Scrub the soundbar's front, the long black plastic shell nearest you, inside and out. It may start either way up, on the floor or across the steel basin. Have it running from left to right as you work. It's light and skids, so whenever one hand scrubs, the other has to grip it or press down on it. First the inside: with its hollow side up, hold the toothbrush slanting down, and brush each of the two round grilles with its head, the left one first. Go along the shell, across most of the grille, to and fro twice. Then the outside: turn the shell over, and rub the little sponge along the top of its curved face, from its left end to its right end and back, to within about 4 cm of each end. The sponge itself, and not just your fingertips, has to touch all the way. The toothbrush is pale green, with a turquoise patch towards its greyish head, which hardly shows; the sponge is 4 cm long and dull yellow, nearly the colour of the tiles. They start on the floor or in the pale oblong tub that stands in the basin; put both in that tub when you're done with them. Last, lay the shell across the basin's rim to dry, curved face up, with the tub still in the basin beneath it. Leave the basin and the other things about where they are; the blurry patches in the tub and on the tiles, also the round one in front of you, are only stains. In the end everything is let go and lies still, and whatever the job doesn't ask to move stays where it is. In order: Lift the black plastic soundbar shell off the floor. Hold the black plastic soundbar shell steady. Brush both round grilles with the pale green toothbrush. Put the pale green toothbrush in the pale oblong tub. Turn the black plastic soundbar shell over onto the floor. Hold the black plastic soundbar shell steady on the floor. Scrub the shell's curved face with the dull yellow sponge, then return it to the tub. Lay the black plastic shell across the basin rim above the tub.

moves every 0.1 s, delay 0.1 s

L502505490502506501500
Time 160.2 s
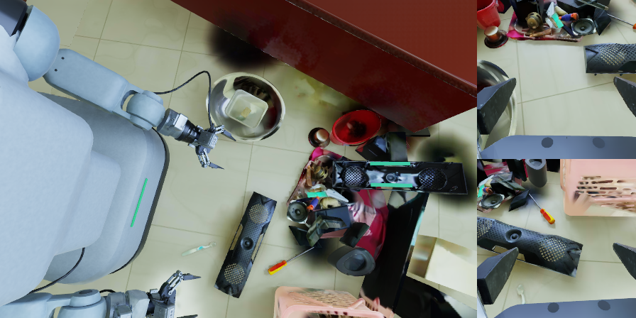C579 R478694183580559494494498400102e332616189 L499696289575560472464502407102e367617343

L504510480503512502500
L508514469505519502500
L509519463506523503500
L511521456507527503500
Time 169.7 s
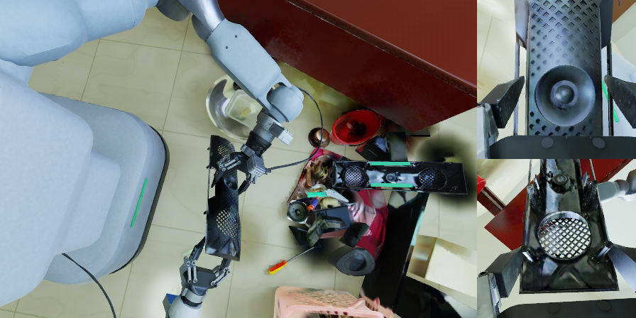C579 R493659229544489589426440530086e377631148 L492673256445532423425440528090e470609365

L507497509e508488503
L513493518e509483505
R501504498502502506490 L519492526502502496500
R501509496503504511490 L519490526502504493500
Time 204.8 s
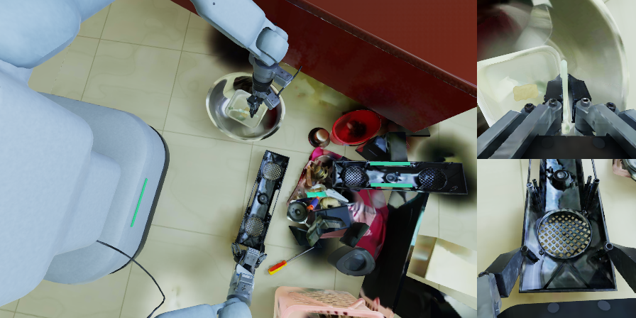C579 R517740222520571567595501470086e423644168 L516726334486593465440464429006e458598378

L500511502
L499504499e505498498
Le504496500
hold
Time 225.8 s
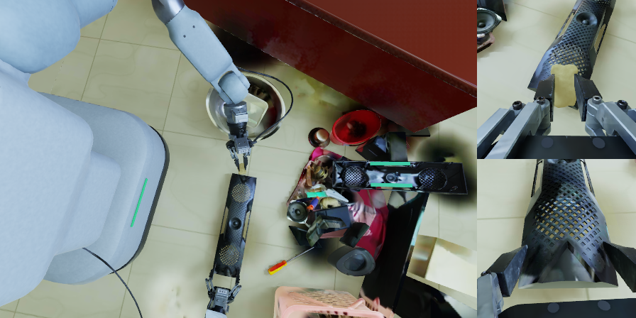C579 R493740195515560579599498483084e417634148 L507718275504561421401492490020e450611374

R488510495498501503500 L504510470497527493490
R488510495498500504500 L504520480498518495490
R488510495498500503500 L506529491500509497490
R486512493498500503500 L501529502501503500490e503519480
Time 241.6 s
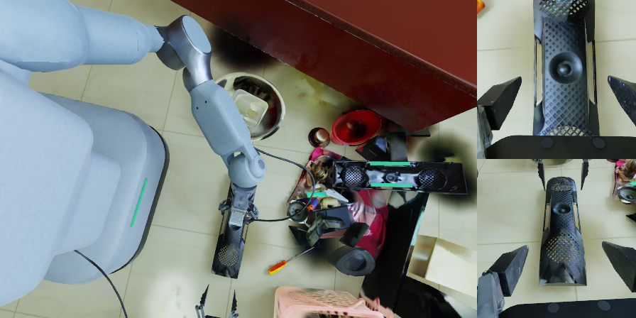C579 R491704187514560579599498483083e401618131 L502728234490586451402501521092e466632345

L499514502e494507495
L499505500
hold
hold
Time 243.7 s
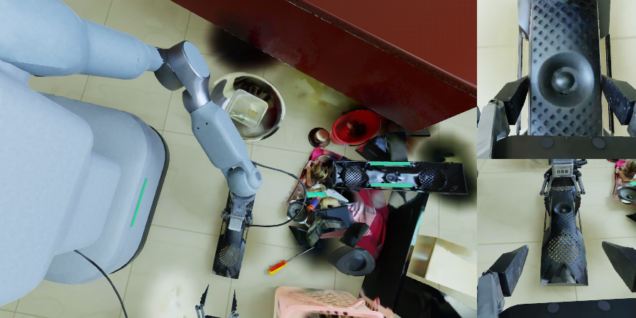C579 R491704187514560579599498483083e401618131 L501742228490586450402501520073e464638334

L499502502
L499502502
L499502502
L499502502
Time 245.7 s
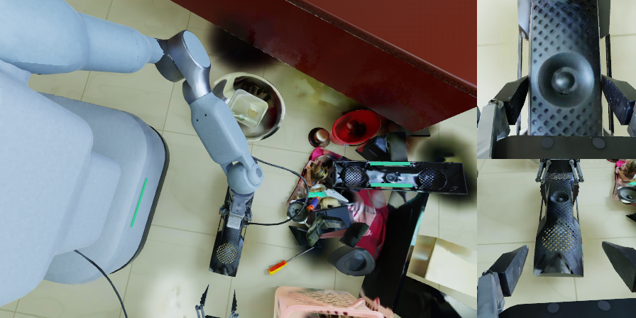C579 R491704187514560579599498483083e401618131 L501728234489587453402499522073e465632344

L505449545498505499490
L506466561499505499490
L507473562498504499490
L506483567499503500490e480468540
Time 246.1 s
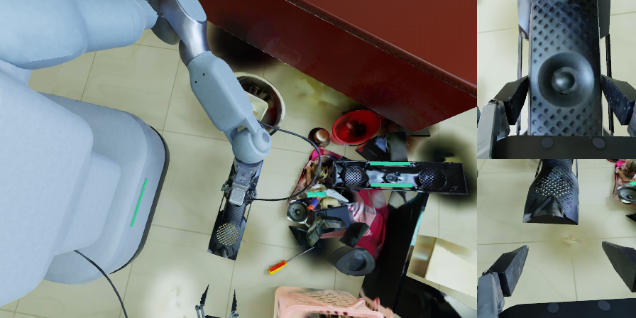C579 R491704187514560579599498483083e401618131 L503714258487587452404500528073e463619362

L506489569499504500490e480469535
L506492569499503499490
L507494572500502499490
L507494571500503500490
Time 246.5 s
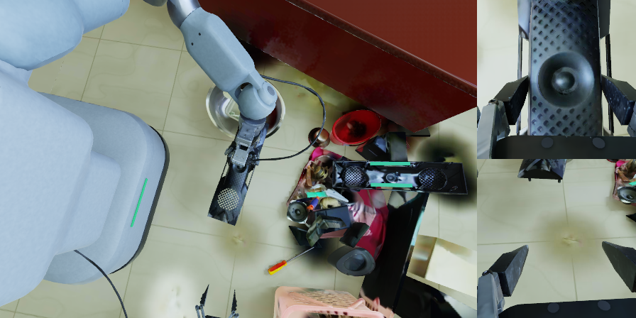C579 R491704187514560579599498483083e401618131 L505711287485587453405501533073e456606375

L508494571500503500490
L509495572499503500490
L508495573500503500490
L508497573500502499490
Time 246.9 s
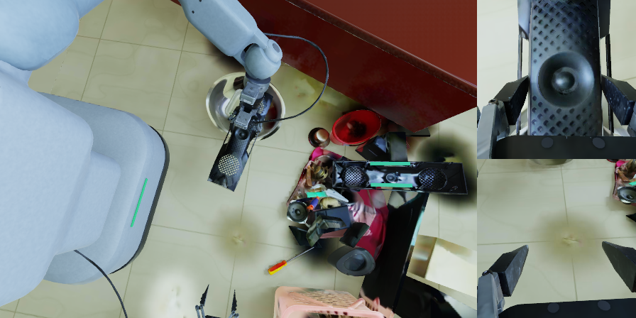C579 R491704187514560579599498483083e401618131 L507710316481587453408500538073e452595381

L509497571500502499490e492491506
L507501563e495500502
L508503553500501500490
L500500500500500500490
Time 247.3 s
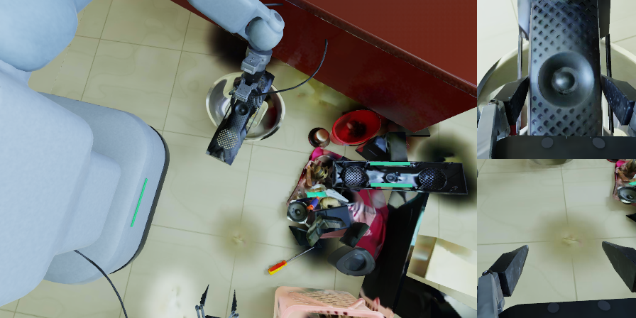C579 R491704187514560579599498483083e401618131 L504711331477586454410499544073e450592383

L500500500500500500490
L502498501
L499499496
L500498496
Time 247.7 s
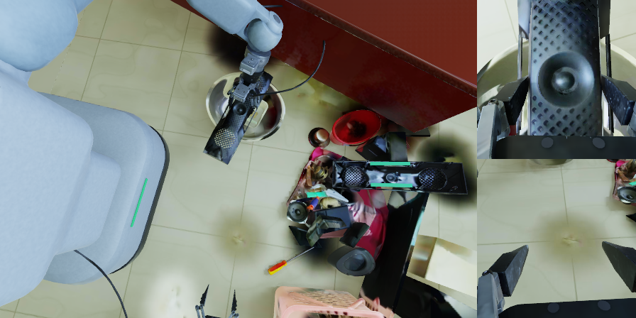C579 R491704187514560579599498483083e401618131 L504711332477586454410499544073e450592383

L500498496
L501499497
L501499497
L501499497
L501498498
L501498498
L503499503502500498490
L506500508505499497490
L507500512507499496490
L507501511507499495490
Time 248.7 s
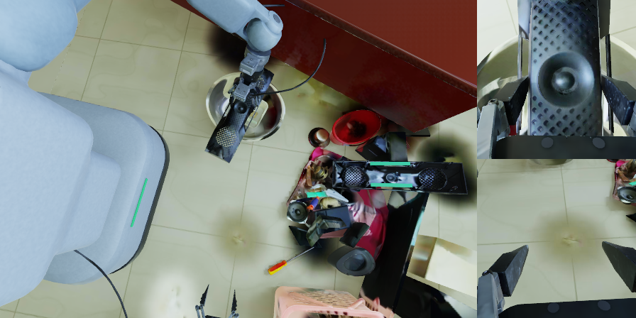C579 R491704187514560579599498483083e401618131 L506712335480589460410499543073e450591384

L507501512508499495490
L506501512508499496490
L506500509506499496490
L505500507505499496490
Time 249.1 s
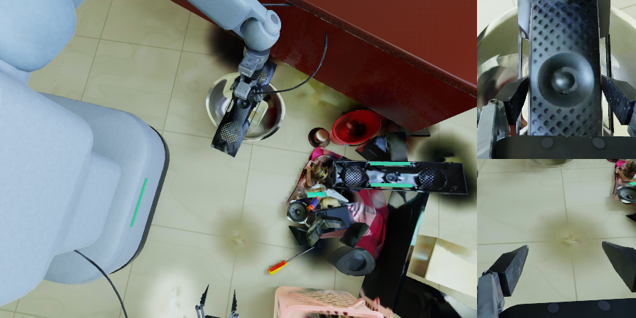C579 R491704187514560579599498483083e401618131 L509713341487595470409500541073e449588385

L501499503503500498490
L499499499
L500499498
hold
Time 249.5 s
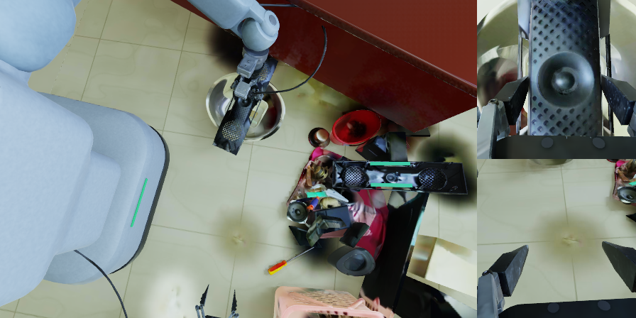C579 R491704187514560579599498483083e401618131 L509713342489596473409501541073e449587385

hold
L500499498
L500499498
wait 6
L501503500
L500506500
L500507500
L499507501
L499508501
L499508501
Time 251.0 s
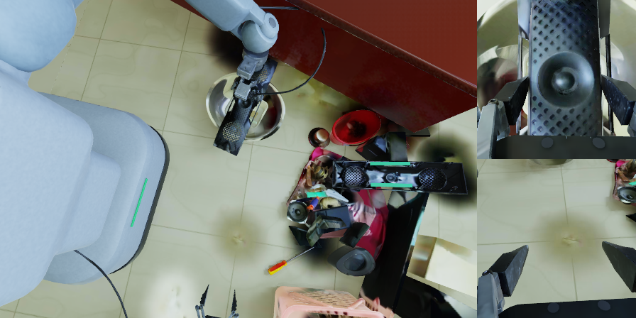C579 R491704187514560579599498483083e401618131 L509715342489596473409501541073e449588385

L499508501500499501505
L500508502
L500507502
L501506502
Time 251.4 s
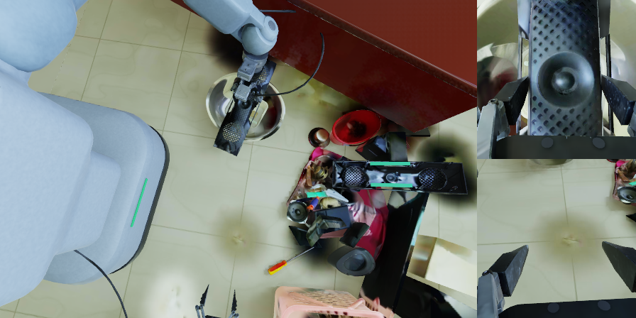C579 R491704187514560579599498483083e401618131 L509718343488595472408500540074e449590384

L501507504
L501506504
L502506504
L502507504
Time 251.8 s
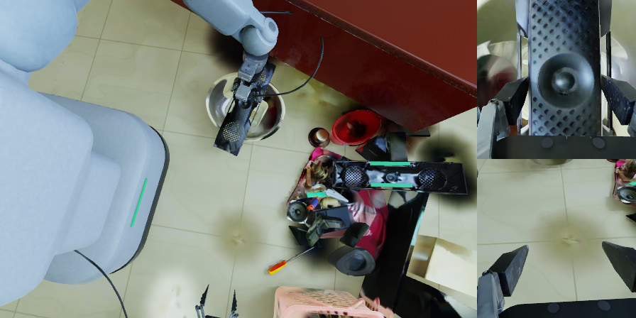C579 R491704187514560579599498483083e401618131 L510720344488595472408500540074e450592383

L501507504
L501507503
L501508503
L500507502
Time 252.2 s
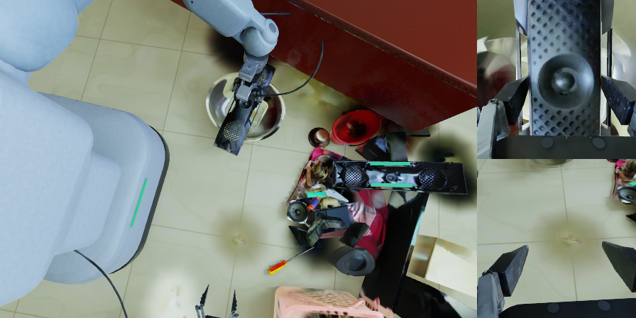C579 R491704187514560579599498483083e401618131 L510722344488595472408500540074e450594383

L500506501
L500507501
L500507501
L500505501
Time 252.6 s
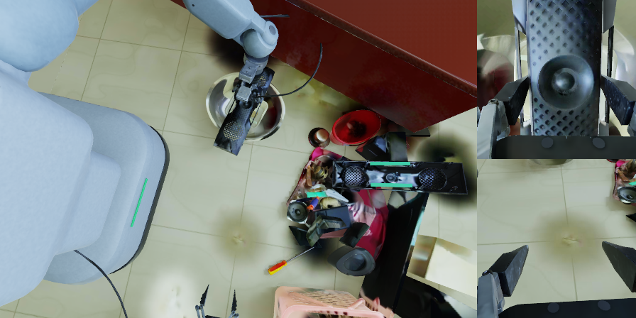C579 R491704187514560579599498483083e401618131 L510724345488595472408500540074e450595382

L500500500
hold
hold
hold
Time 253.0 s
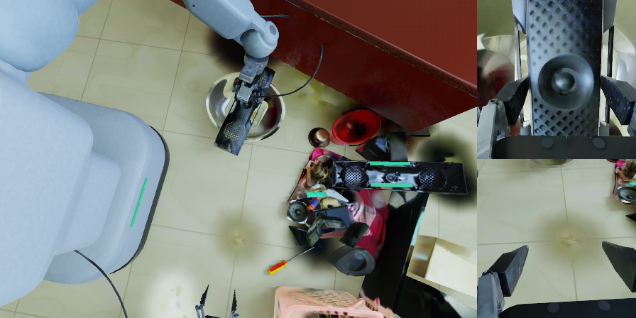C579 R491704187514560579599498483083e401618131 L510724345488595472408500540074e450596382

hold
L500500501500500500520
L500500500500500500520
L500500500500500500515
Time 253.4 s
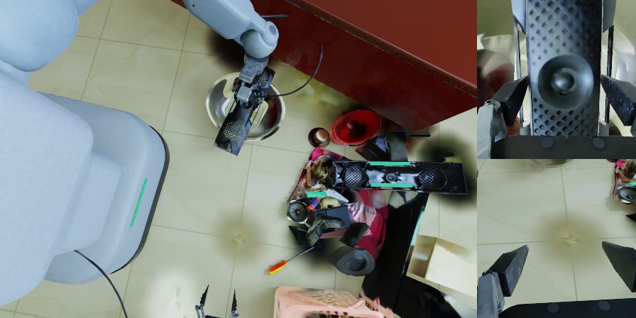C579 R491704187514560579599498483083e401618131 L510724345488595473408500540088e450595382

hold
L499490497
L498480495
L492470480
